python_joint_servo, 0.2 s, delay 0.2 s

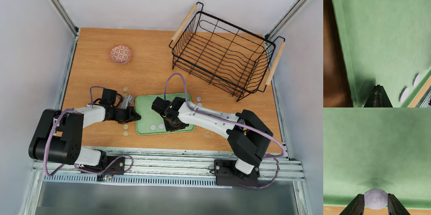R joints 58 113 75 -58 2 43, 182 -27 31, -3 -9 -100, 25 -96 8, 24. L joints -6 93 29 -11 46 -18, 224 156 14, 8 -73 -68, 6 -67 74, 0. Camera 16 48 823, 31 0 -95, 3 -100 1
right.servo_j([1.010, 1.968, 1.318, -1.013, 0.037, 0.749])
right.gripper.move(0.024)
left.servo_j([-0.110, 1.628, 0.498, -0.200, 0.807, -0.306])
left.gripper.move(0.000)

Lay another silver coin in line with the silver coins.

right.servo_j([1.014, 1.903, 1.345, -1.029, 0.000, 0.742])
right.gripper.move(0.013)
left.servo_j([-0.110, 1.640, 0.496, -0.218, 0.766, -0.306])
